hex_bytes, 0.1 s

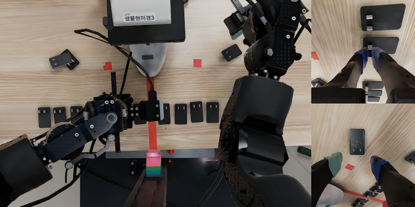R 166 642 162, -3 100 -2, 53 0 -85, 40. L -103 692 24, -1 100 9, 4 9 -100, 6. Camera 714, -3 100 5, 100 3 0

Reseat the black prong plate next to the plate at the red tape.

7E97F089B8207E880F9A4800800800800800800D10
